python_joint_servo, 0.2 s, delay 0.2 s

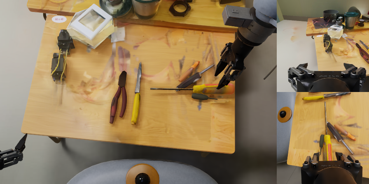R joints 20 46 -82 71 34 -21 -73, 459 -226 59, -30 26 -92, 95 -2 -31, 47. L joints 115 -80 -74 -137 -14 33 44, 304 329 153, 79 -21 -57, -27 -96 -3, 102. Camera 98 10 979, 34 -1 -94, -2 -100 0
right.servo_j([0.358, 0.810, -1.434, 1.237, 0.585, -0.371, -1.282])
right.gripper.move(0.047)
left.servo_j([2.005, -1.394, -1.283, -2.385, -0.236, 0.581, 0.767])
left.gripper.move(0.102)

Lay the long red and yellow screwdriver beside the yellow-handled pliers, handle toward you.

right.servo_j([0.346, 0.820, -1.436, 1.227, 0.590, -0.366, -1.268])
